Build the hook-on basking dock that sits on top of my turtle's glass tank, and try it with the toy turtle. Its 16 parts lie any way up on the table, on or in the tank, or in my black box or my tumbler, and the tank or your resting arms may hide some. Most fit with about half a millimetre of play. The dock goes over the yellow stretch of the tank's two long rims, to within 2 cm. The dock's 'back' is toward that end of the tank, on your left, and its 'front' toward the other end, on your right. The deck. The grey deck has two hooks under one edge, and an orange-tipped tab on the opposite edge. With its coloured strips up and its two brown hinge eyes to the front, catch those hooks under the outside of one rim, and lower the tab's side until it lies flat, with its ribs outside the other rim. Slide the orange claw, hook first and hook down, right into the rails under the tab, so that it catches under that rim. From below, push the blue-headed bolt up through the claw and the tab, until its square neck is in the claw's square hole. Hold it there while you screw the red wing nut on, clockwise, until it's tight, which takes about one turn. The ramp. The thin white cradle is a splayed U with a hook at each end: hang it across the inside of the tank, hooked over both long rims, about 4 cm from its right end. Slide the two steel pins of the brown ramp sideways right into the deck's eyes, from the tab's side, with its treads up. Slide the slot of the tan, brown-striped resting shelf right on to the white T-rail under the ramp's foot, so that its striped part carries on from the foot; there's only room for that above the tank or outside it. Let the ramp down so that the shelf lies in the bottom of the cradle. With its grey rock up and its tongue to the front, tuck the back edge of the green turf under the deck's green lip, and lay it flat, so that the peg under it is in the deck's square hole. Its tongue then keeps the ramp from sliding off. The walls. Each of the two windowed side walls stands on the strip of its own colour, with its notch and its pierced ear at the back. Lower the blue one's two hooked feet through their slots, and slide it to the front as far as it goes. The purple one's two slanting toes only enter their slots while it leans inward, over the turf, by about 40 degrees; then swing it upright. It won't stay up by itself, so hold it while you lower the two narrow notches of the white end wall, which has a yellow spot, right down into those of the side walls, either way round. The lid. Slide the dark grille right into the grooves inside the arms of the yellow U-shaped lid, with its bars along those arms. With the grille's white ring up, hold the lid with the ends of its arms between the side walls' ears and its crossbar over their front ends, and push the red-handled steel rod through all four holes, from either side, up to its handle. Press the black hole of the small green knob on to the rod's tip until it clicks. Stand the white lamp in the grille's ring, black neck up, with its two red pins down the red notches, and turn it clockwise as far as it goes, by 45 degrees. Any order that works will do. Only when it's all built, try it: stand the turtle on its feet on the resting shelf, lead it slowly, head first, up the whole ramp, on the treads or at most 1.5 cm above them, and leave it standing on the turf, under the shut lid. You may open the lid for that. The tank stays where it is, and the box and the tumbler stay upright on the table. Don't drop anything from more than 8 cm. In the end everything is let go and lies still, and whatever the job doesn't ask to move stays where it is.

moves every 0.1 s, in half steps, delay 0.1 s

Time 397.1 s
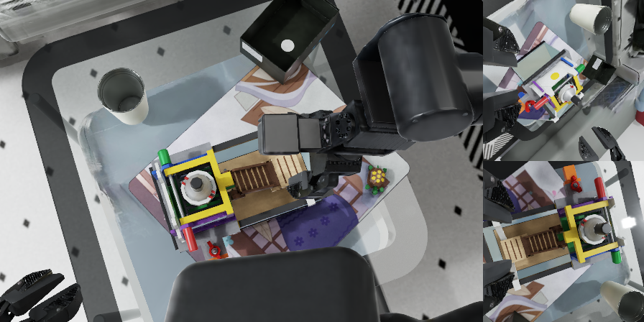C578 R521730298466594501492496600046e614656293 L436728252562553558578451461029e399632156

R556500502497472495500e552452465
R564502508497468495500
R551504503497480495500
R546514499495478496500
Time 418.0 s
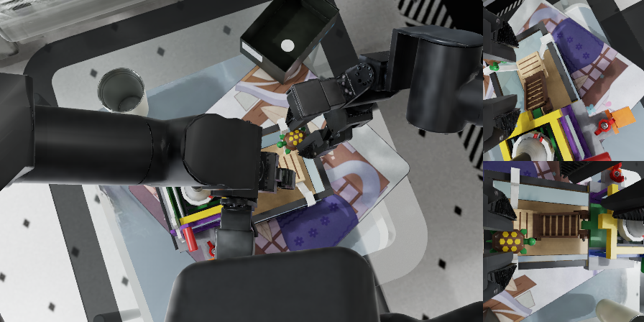C578 R523753313456589485467499594026e619661287 L507740292513599510402511517041e435622269

L491500504500536506500
L493496504500538506500
L490496505502538507500e503514503
L488498507502538507500e497524503
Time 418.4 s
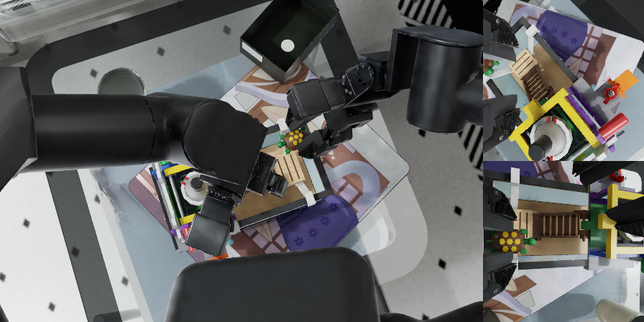C578 R523753313456589485467499594026e619661287 L504740292510599507410506544041e436624270

L493500502501536504500
L493498504501538504500
L491496504500538506500
L490496507500538506500e505522506
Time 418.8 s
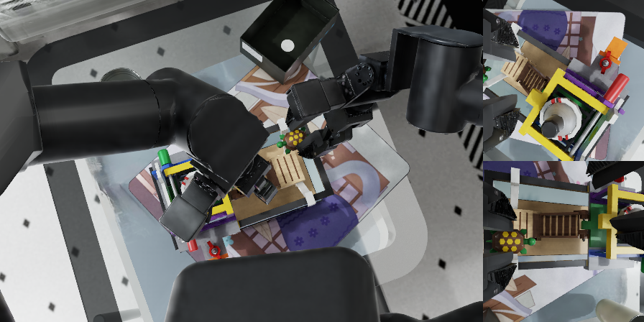C578 R523753313456589485467499594026e619661287 L501740293508600504425503566041e437626271

L492496506500538506500e501532504
L495498503497536503500
L495496503499538504500
L492498506501538504500
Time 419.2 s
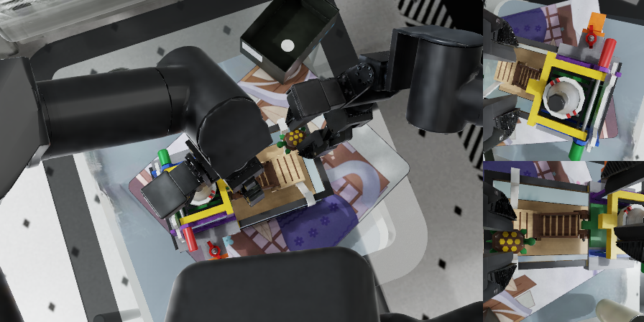C578 R523753313456589485467499594026e619661287 L498740294504600502447501585041e439629272

L491498504499540504500e501518502
L491496504498540506500e499522502
L501498498499522502500
L507498498501506498500
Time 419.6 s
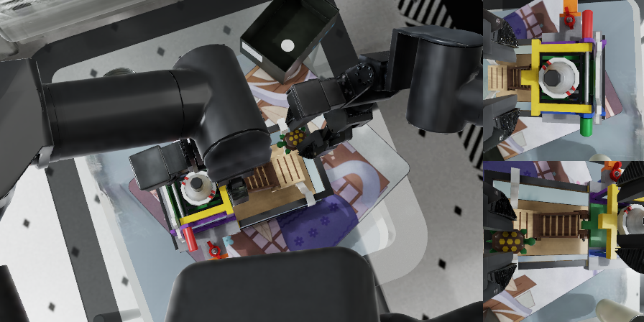C578 R523753313456589485467499594026e619661287 L496740294501600500468500595041e440631272

L505498497
L504498501
L504498499
L504498499
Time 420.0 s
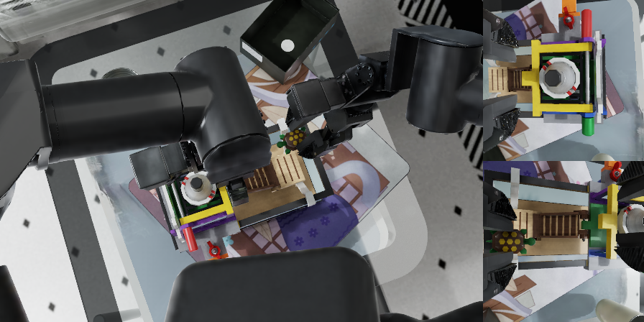C578 R523753313456589485467499594026e619661287 L496740294502600500469500595041e439632272

L504498499
L504498501
L504498501
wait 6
L502516501
L502528501
L499532496
L497522497
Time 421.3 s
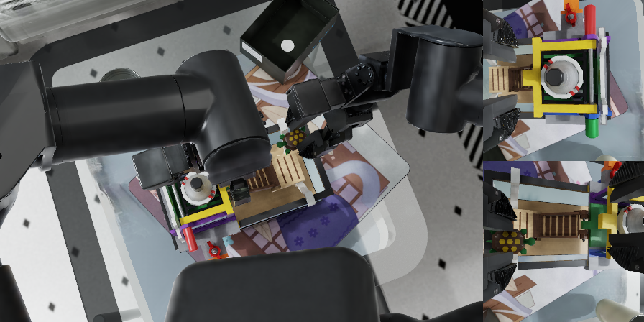C578 R523753313456589485467499594026e619661287 L497744294502600500469500595041e440635272

L498518499e498530499
L498518499e498534499
L501516496
L500514500
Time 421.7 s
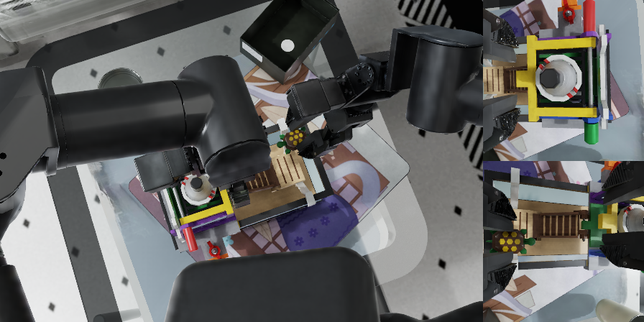C578 R523753313456589485467499594026e619661287 L497747294502600500469500595041e439639272

L498514501
L498518499
L499512498
L499506498e500516500
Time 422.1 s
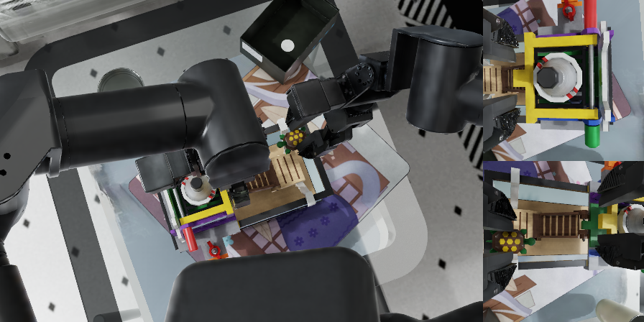C578 R523753313456589485467499594026e619661287 L496749294502600500469500595041e439641272

Le500514500
L500502500501498502460
L498500501501500502460
L501500496500500500469
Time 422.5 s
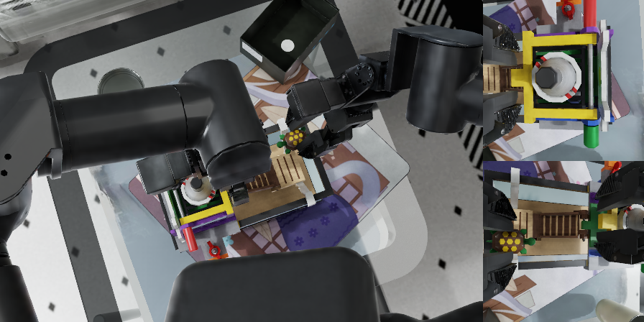C578 R523753313456589485467499594026e619661287 L496750295501600501468499595021e439642272

L501500498500500500479
L499500498498500499479
L498500499500500500479
hold
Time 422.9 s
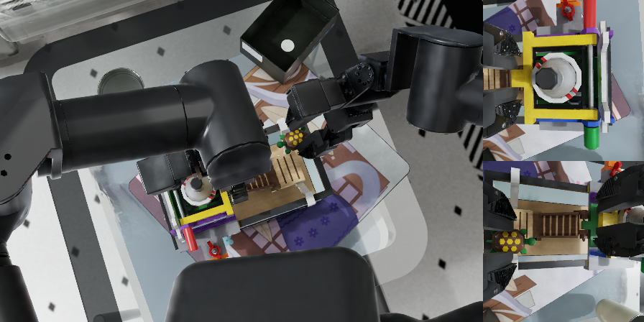C578 R523753313456589485467499594026e619661287 L496750295501600501468499595022e439642272

hold
hold
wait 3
R495510482 L500488500504500487490
R492520464499502502490 L500476500508500473490
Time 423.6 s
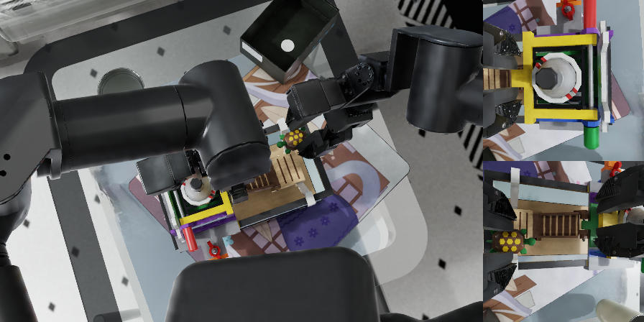C578 R523753313456589486467498595026e619662287 L496749294505600502469499595022e434642270

R489528451 L496468501512500466490
R491532454496498501490 L494468498512500466490
R492538469 L492468498512500466490
R496542484 L490470497512500466490
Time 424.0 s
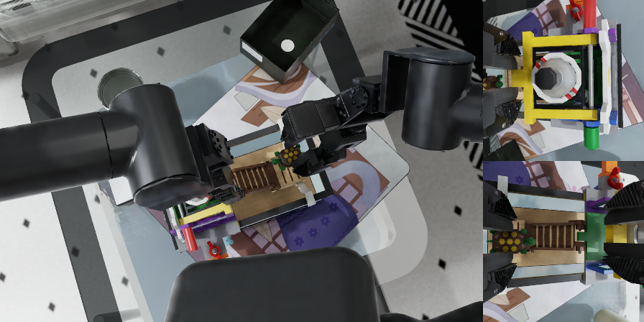C578 R520759304455588484467500594026e618664286 L496742294529595511468499595022e416642259

R503528497 L487472494510500465490
R503512497 L485474494510500467490
R502502501 L485474494511498468490
L483476493512498466490
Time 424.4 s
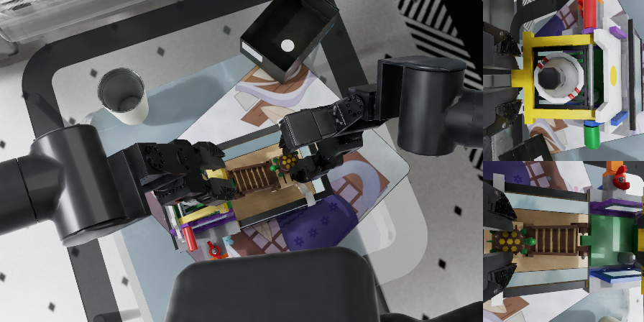C578 R520762304455588484467500594026e617666286 L493736294552584518468499595022e399644243

L480478490510500465490
L479480492510500467490
L487490494506498481490
L487492496504498485490
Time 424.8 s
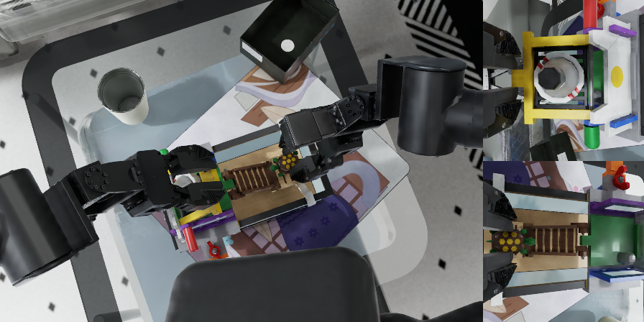C578 R520762304455588484467500594026e617666286 L490732292568570523467500595022e391648227

L487488494506500479490e487506459
L483492495506500479490
L488498497503500490490
L490498497503500490490
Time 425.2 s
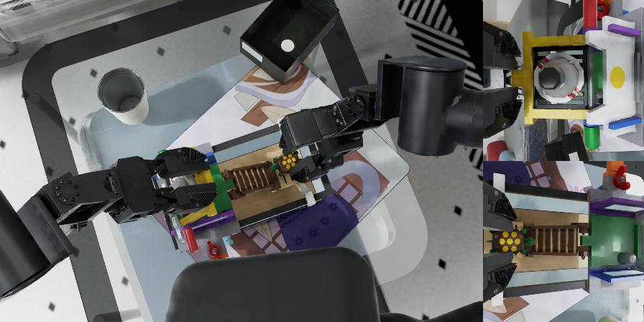C578 R520763304455588484467500594026e617666286 L488730292576560526468500595022e389649220

L490494497504500487490
L487496496504498485490
L487494496506500485490
L491498495503500488490
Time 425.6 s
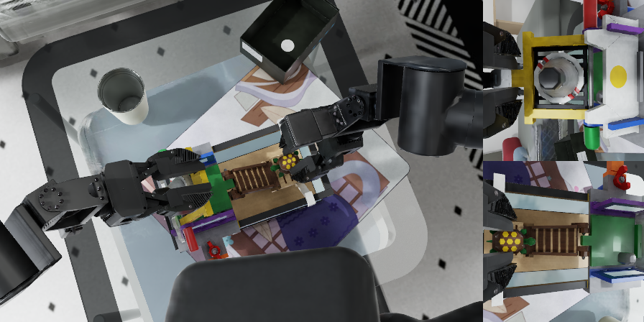C578 R520763304455588484467500594026e618666286 L486728291582550528468500595022e388651216

L496500499
hold
hold
hold
